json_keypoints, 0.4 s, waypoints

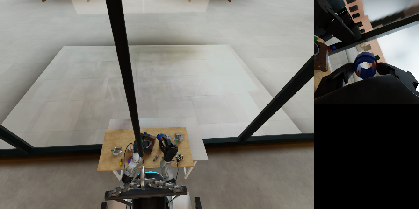R 332 -77 263, 84 52 13, 6 -33 94, 42, tips -28 52 126, -28 103 124, -58 39 53. L 336 -7 259, 30 -89 36, 91 37 17, 49, tips 16 49 128, 16 103 126, 46 35 50. Camera -75 -17 1056, 66 -4 -75, -5 -100 1
{"right": {"points": [230.5, -138.9, 248.2, 330.0, -66.4, 234.5, 333.7, -86.7, 292.4], "thumb": [-27.8, 52.4, 126.2], "index": [-28.5, 102.7, 124.1], "middle": [-57.7, 38.8, 53.5]}, "left": {"points": [300.5, 99.7, 216.3, 367.2, 6.2, 265.1, 304.6, -19.4, 253.4], "thumb": [15.9, 48.9, 127.6], "index": [16.0, 103.0, 126.2], "middle": [46.4, 35.0, 50.3]}}

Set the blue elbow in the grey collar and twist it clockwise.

{"right": {"points": [236.9, -138.1, 256.4, 334.1, -67.0, 259.0, 335.9, -73.0, 278.0], "thumb": [-27.9, 52.2, 126.2], "index": [-28.6, 103.1, 124.2]}, "left": {"points": [329.2, 237.1, 233.9, 396.1, 136.4, 268.1, 338.8, 112.0, 226.6], "thumb": [15.7, 49.5, 127.5], "index": [15.8, 102.3, 126.1]}}
